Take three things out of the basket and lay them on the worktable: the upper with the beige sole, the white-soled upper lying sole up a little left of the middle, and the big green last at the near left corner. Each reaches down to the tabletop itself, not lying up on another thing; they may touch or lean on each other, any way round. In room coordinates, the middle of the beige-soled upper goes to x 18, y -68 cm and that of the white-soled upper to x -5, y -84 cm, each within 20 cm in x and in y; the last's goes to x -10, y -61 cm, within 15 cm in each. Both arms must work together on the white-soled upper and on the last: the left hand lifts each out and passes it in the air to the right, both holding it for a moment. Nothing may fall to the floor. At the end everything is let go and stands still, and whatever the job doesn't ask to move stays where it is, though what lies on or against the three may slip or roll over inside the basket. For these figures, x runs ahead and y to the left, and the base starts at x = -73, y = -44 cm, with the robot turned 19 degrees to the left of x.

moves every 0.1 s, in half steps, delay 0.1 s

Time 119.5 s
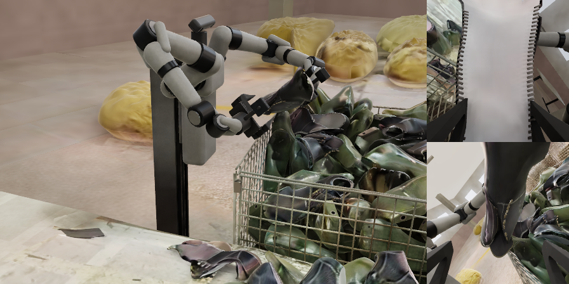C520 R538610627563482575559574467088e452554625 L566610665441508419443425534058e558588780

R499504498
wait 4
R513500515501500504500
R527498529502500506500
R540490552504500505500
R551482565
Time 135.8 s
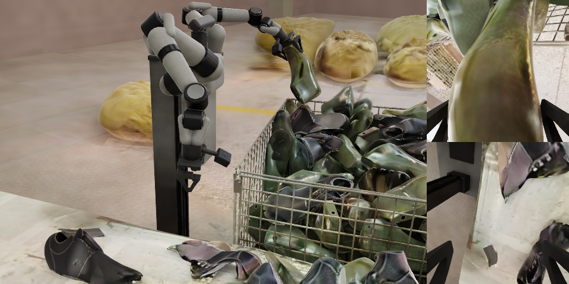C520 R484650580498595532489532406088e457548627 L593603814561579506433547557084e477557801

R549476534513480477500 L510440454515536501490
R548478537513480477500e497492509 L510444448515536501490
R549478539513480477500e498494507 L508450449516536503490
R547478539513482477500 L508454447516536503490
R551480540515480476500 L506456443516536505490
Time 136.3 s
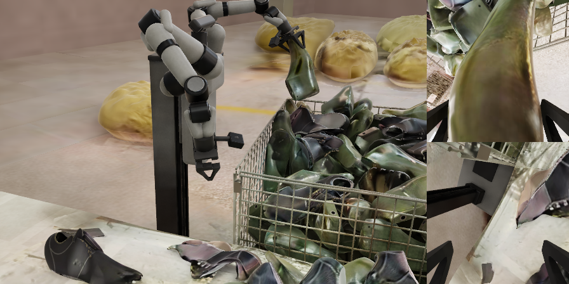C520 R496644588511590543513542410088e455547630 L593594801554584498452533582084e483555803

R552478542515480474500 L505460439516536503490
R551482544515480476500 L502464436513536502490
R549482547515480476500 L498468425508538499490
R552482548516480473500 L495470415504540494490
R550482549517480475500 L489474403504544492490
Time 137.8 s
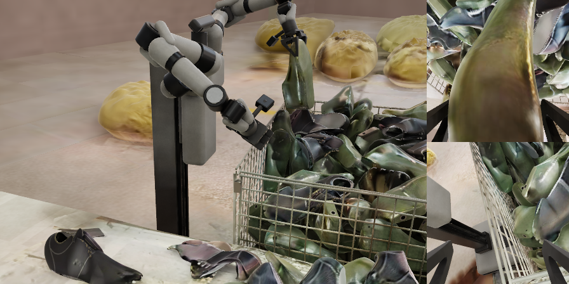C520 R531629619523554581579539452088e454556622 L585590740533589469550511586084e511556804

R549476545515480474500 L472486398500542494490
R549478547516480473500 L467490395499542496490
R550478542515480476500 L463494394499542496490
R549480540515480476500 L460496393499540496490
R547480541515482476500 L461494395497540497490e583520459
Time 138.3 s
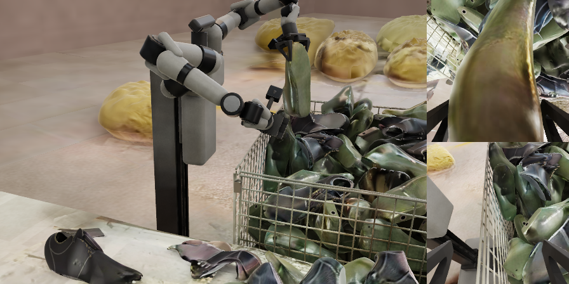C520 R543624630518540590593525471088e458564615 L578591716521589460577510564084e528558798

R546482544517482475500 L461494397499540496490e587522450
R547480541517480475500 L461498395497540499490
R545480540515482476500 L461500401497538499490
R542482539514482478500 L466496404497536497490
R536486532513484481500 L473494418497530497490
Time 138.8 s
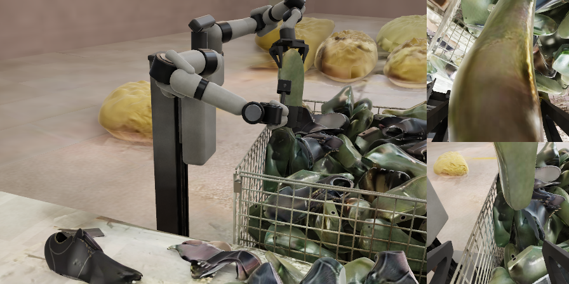C520 R554618640508525596599507490088e465576608 L568593691507589455593510534084e547563785

R532488527511486484500 L478490427497526497490
R524494521508490487500 L482490445497520497490
R520494516507492489500e517548488 L484488453497516497490
R514496510504496492500e509538491 L489486468497510499490
R504504511506496498500 L495486478497506497490
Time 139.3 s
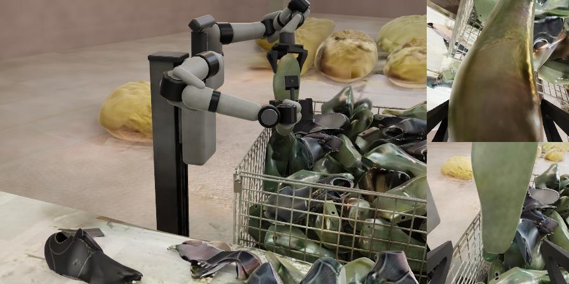C520 R561614645502519598600494499088e471587605 L563594677498589455598510516084e557567771

R499510509505498503500 L499486490
R501504504 L500486494e494488500
L501486496e492488503
L498484494
L499484496
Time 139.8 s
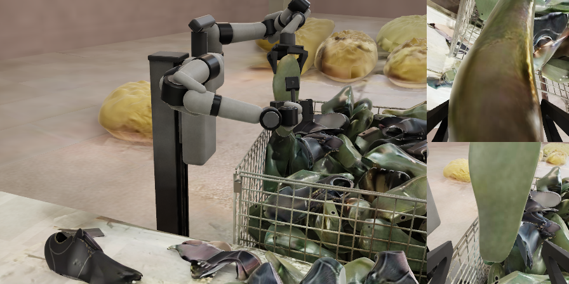C520 R561616646501517599600494500088e472590604 L563595676498589454598510514084e558567769

L497484497
L497488497
L499490498
L499494498
hold
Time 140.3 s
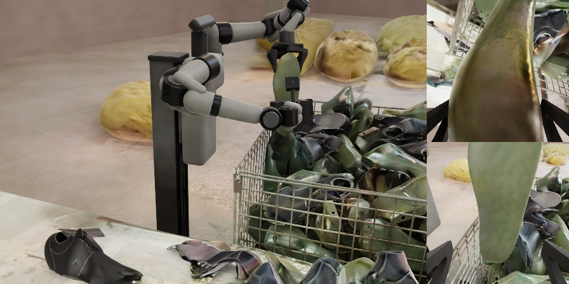C520 R561616646500517599600494501088e472590604 L563593675499589454599509514084e557566769

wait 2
R507500515498496501500
R513502532496492501500
R517500556496490499500
R517500570495488497500
R506504576499492496500
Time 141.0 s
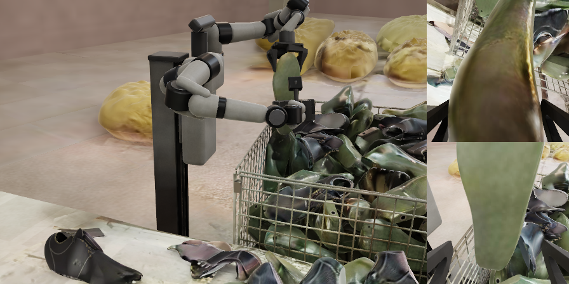C520 R563617653495520598600496506088e475594604 L563593675499588453599509514084e557566769

R501508571
R494512570
R495514567
R494510559
R496508546
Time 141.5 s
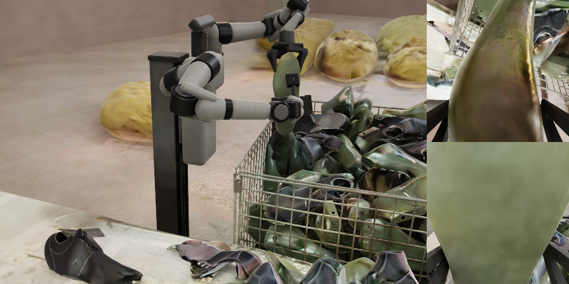C520 R563619671493521598600494508088e478598604 L563593675499588453599509514084e557566769

R499506528
R496504520
R497500509500500500460
R499500504500500500460
R499500503500500500460e500510500
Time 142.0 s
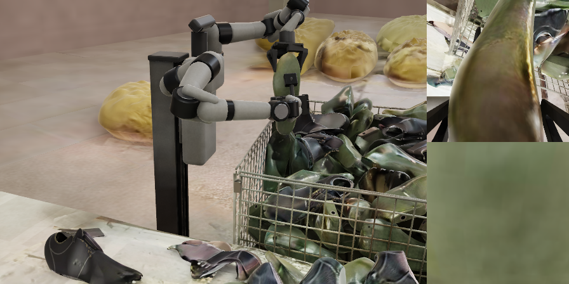C520 R563620676493521598600494508083e479599605 L563593675499588453599509514084e557566769

R499500503500500500460
R499502503501500502460
hold
hold
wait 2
L500500500500500500514
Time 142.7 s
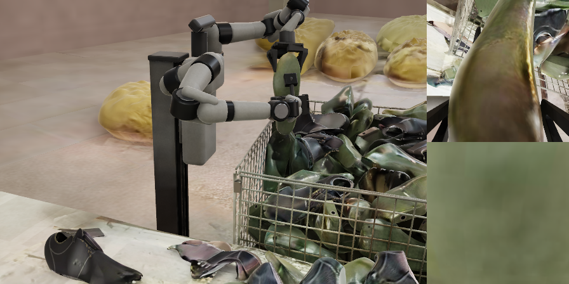C520 R563620676494521598600494508083e478601604 L563593675499588453599509514084e557566769

L500500500500500500506
L500500500500500500506
R501488502 L498512507
R504476501501498491490 L500516506
R503480501502500493490 L499514504
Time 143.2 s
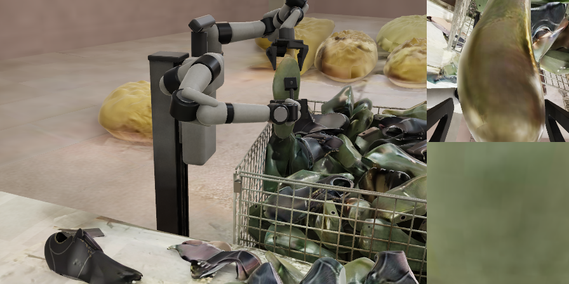C520 R562623676493521597600497508083e478601605 L563590674500587451599508515089e557565769

R501490502 L499510504
R499496503 L498494520
L499480534
L499460561
L498442577
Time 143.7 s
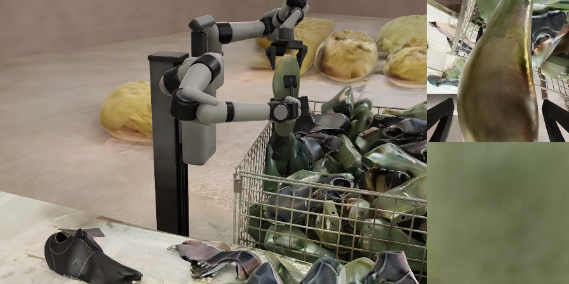C520 R563622676493521598600495508083e478601604 L563590679498588453599510514089e555564772

L498448568
L503460552
R491500492496500501490 L500478525
R482498485492500501490 L501490508
R459496467482500497490 L501496502
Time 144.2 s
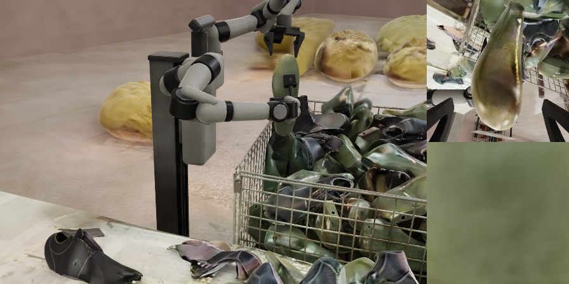C520 R562621675494522597600495508083e476597605 L562581691497588453598511514089e547559781

R440494453474500498490
R420492438466500499490
R412496426461502498490 Le487488504
R408496421460502499490 Le483486506
R408496419460504501490
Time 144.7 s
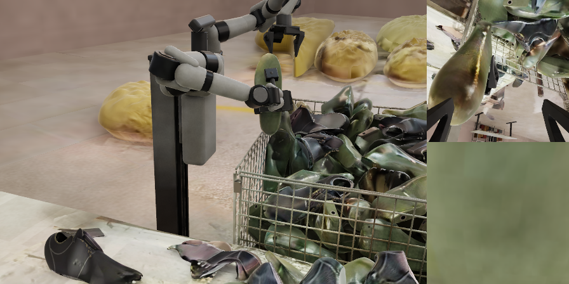C520 R545619663495544590599493509083e463570611 L562580692498588453599509514089e546558782

R408498421460504499490
R407502423460502499490
R410510425460502499490
R410516427460504499490
R410526427461502504490
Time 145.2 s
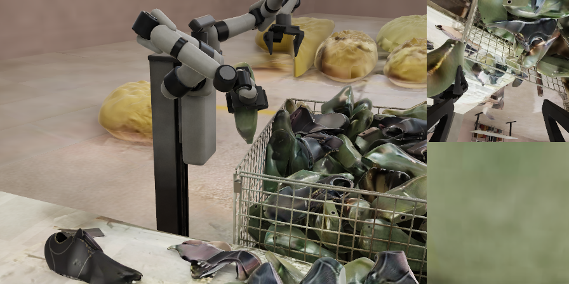C520 R523619647497570571599492512083e450547631 L562580692498588453599509514089e545557782

R413530428463498510490
R413538428468492519490 Le490492501
R409544429471490527490 Le490492501
R406556434470488531490e522486508
R406562439471488533490e524488503
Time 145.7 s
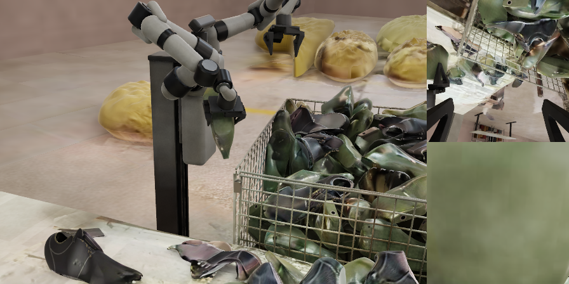C520 R502627633482585549597507523083e447542640 L562580692498588453599509514089e544556782

R406568441473488532490
R408572444473486532490
R407576449473486532490
R408574451472486530490
R409572448472486530490
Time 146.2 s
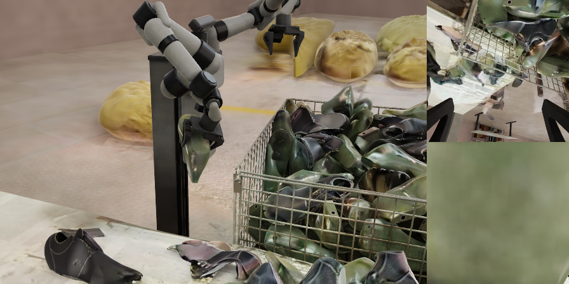C520 R482644621456586524588536531083e451542638 L562580692498588453599509514089e544556782

R406570447473484532490
R403570444471484533490
R403570448471484533490
R403570448472482535490
R402568446472482535490e513550451
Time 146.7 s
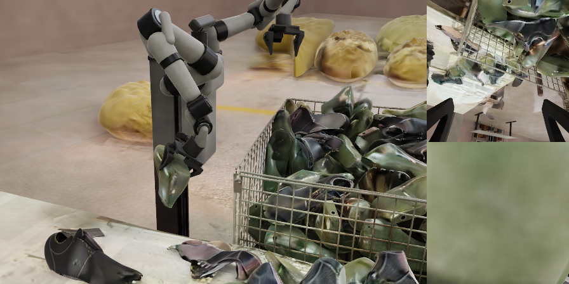C520 R462663610436577498572561532083e455548630 L562580692499588453599509514089e544556782

R401566449473482534490e511558450
R396562442470482535490
R401562438468482536490
R404564446468482538490
R423564466480490528490
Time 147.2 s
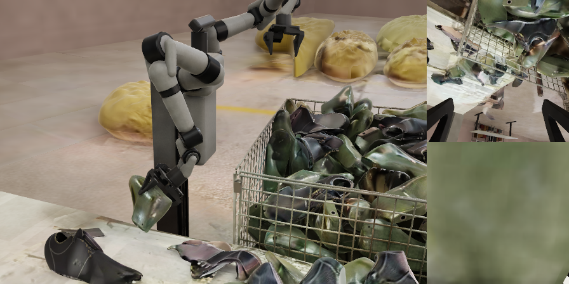C520 R445681599423558472552581526083e459564617 L562580692499588453599509514089e544556782

R441562480491496516490
R461554484493498511490
R470550478492498509490
R476538478492498509490
R472528480491498509490
